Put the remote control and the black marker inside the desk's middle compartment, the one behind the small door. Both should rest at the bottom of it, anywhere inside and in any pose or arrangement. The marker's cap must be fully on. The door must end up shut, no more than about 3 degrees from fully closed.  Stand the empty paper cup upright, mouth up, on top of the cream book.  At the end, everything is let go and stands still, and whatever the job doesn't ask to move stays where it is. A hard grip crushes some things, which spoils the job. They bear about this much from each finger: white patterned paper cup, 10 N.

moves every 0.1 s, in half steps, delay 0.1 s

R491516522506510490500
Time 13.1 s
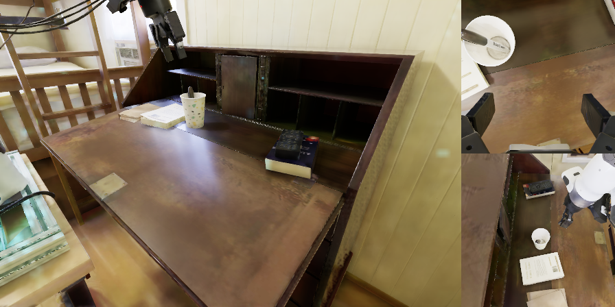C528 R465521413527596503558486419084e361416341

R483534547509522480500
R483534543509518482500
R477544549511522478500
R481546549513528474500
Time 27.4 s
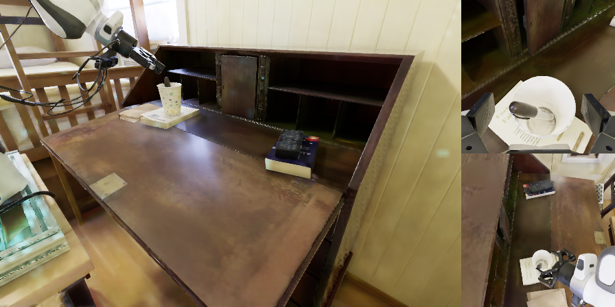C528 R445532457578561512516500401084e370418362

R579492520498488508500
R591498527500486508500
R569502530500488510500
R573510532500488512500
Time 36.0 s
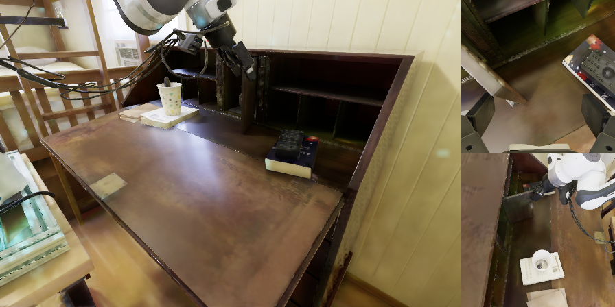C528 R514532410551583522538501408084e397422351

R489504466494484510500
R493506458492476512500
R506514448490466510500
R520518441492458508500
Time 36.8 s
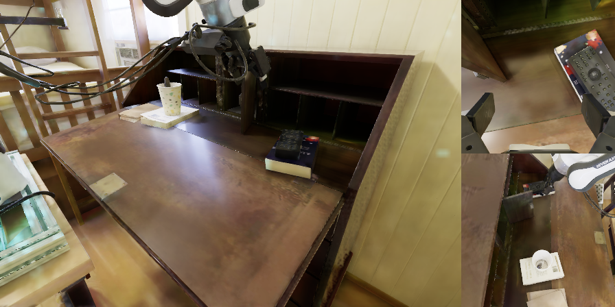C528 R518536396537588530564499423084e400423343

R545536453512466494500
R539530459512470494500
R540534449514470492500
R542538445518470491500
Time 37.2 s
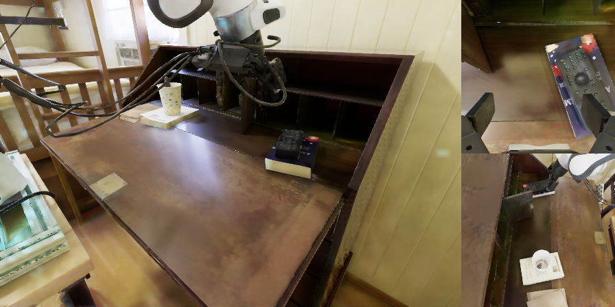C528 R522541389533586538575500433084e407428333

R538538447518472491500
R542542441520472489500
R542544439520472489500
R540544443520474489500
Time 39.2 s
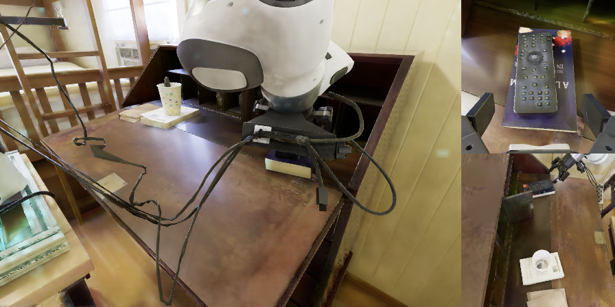C528 R537554364525570567594500465084e418458296

R496512498
R496508498
R498506496
R498504496
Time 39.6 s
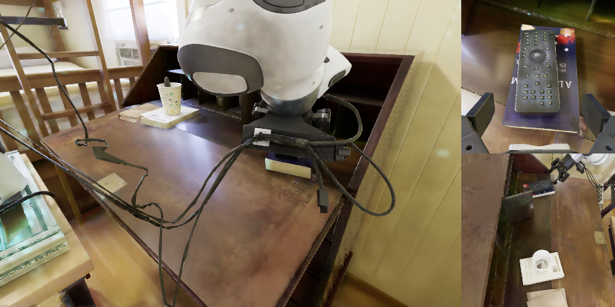C528 R536556364524570567594500466084e418459295

R498504496
hold
hold
hold
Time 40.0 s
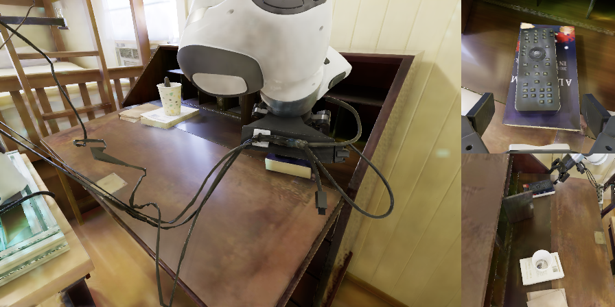C528 R536556364524570567594500465084e418459295

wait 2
R502522510
R507544522
R509558528
R517562530
R521556525
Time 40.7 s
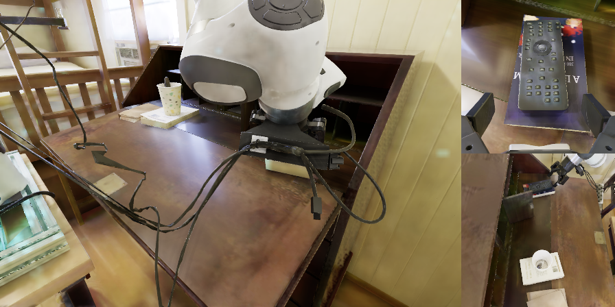C528 R535560365523572566594501466084e420460296

R525548517502504496500
R522532511504504496500
R522518505502504496500
R520508503502504496500
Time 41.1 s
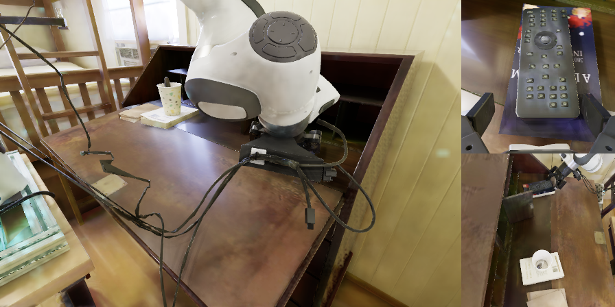C528 R535568368522572566594502466084e423463297

R520504503502502494500
R518504503502502496460
R516504506502502496460
R514504506502502496460
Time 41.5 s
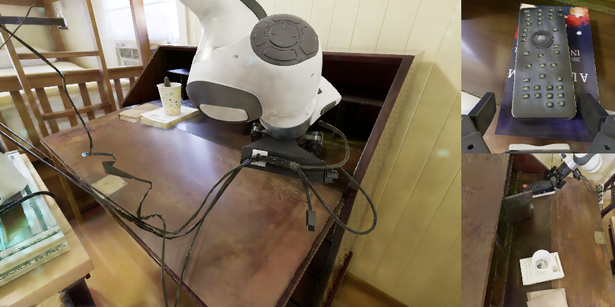C528 R536568368523572566594502465077e424464297

R510504504502502496460
R504504502500500498467
R502504500500500498471
R500504500500500498471
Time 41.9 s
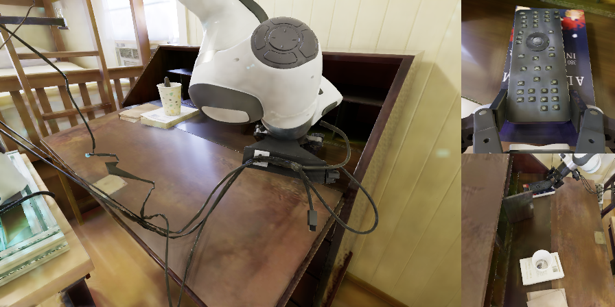C528 R538568368524571566594501465059e424465297

R500504500500500498471
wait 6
R498484494
R496464488
R491444482
R489424478
R485432482
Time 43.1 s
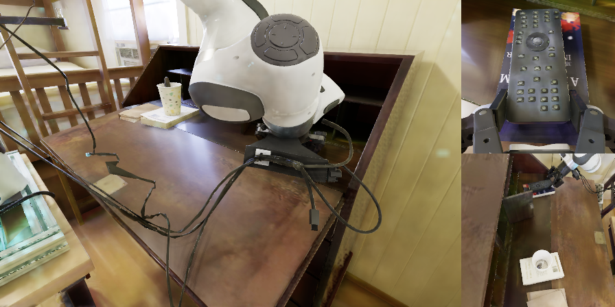C528 R539566368526570566593500464059e424465297

R478448489
R470468495498496506490
R468478501500496508490
R468480501500496508490
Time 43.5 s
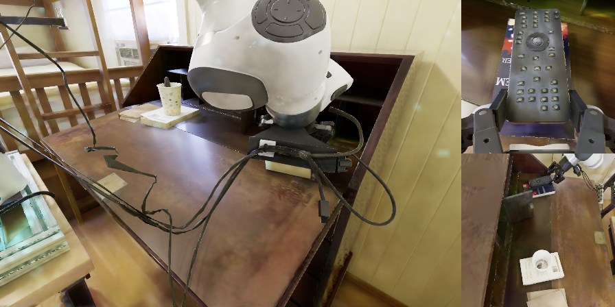C528 R541561366528570566593498463059e422463296

R470478501500496506490
R476478499
R482482499
R490490498
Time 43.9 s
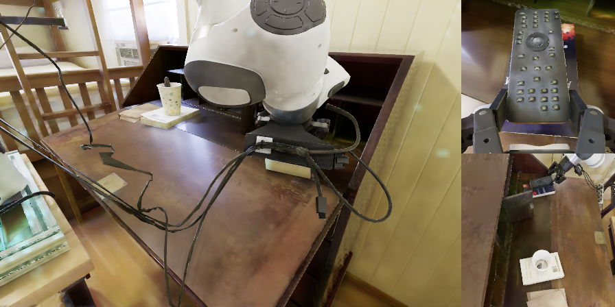C528 R538559366525570566594499465059e420461296

R496496500
hold
R504502502
R506502502
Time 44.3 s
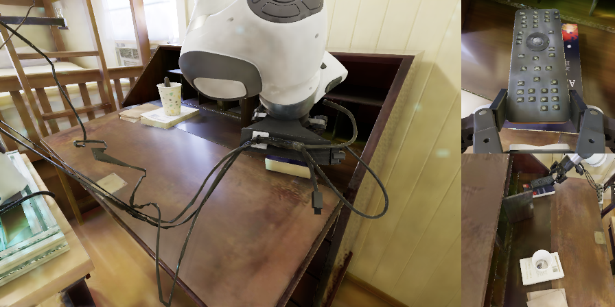C528 R536558366524571566594500465059e419459296

R506502500
R506502500
R506502500
R506502500
R506502500
R506502500
R506502500
R506502500
R506502500
R504502502
R504502502
R502502502
hold
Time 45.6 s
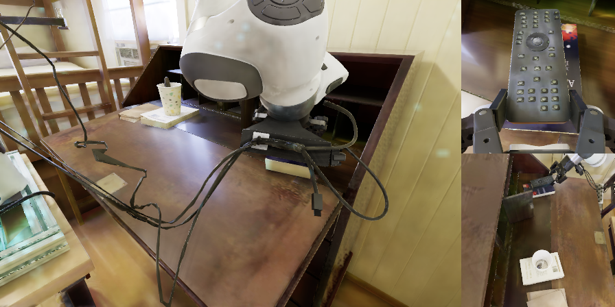C528 R536558365524571567594501465059e419459296

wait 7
R474496509488500504490
R447490518476498507490
R423486524468498511490
R401480525458498513490
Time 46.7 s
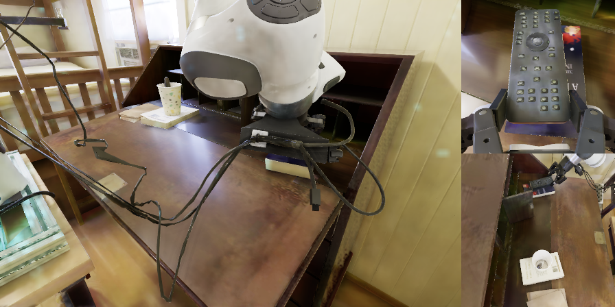C528 R536558367524571566594501466059e420459296

R389478519452500515490
R388480511450502515490
R384482505450502515490
R384484501448502514490
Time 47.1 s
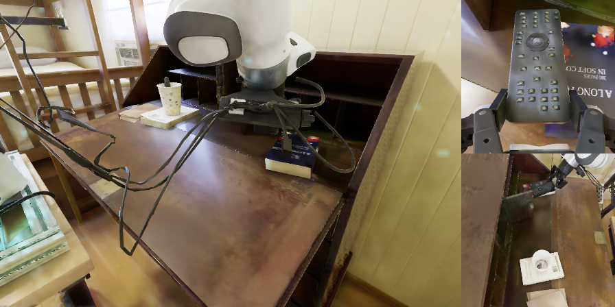C528 R523555375517582554595501468059e415444308

R386486499450502513490
R386484501450502513490
R384482505450502515490
R390482503452502515490
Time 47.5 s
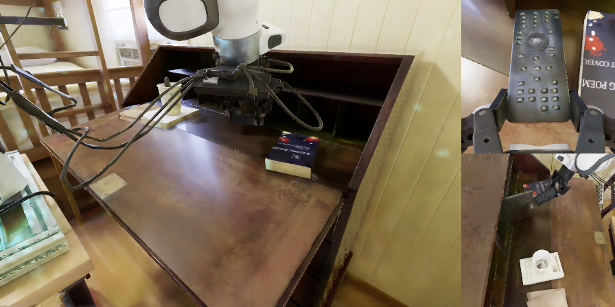C528 R510552380512591539595501469059e408431323

R398484513456502513490
R407486523460504511490
R419490524464504509490
R433492538470504507490
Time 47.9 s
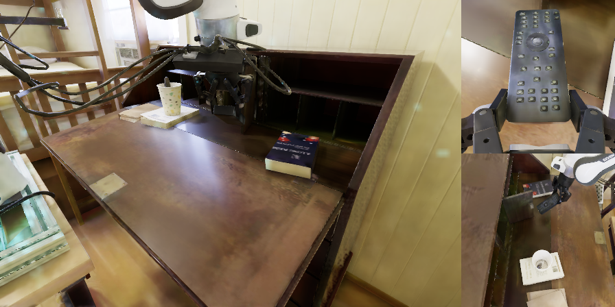C528 R498550387506597524596501470059e401424337

R445496548476506505490
R454496557480506505490
R464500565486508504490
R472502569488508504490
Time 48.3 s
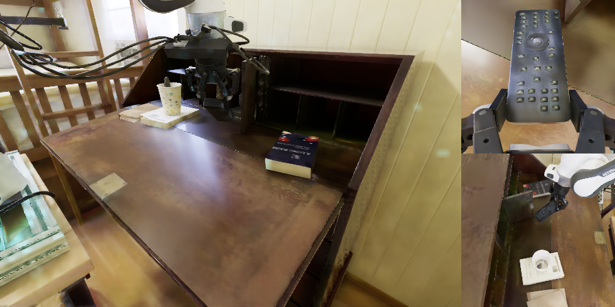C528 R491549399505599516595500470059e398422344

R482502573492510502490
R491502548494508504490
R502506552498510502490
R512510558502514502490
